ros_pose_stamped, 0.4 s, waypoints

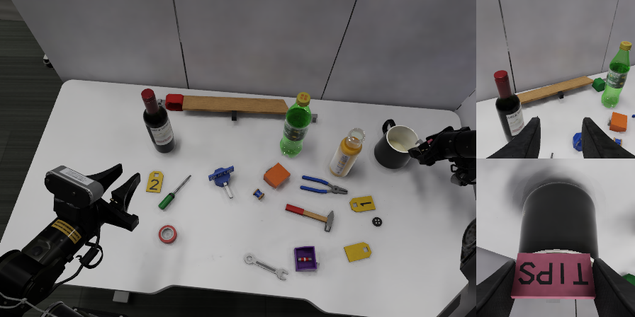R 498 -403 124, 40 30 -87, -62 79 -2, 53. L 243 218 343, 88 -33 -33, -35 -94 0, 32. Camera -4 -7 938, 46 5 -89, 12 -99 0
right_pose: {position: {x: 0.4979, y: -0.4030, z: 0.1241}, orientation: {x: -0.318, y: 0.912, z: 0.076, w: 0.247}}
right_gripper: {position: 0.0531}
left_pose: {position: {x: 0.2433, y: 0.2183, z: 0.3427}, orientation: {x: 0.802, y: -0.144, z: 0.570, w: 0.103}}
left_gripper: {position: 0.0316}

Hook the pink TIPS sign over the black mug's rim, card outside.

right_pose: {position: {x: 0.4951, y: -0.4011, z: 0.1207}, orientation: {x: -0.318, y: 0.913, z: 0.086, w: 0.240}}
right_gripper: {position: 0.0418}
left_pose: {position: {x: 0.2435, y: 0.2171, z: 0.3428}, orientation: {x: 0.803, y: -0.147, z: 0.567, w: 0.105}}
left_gripper: {position: 0.0324}
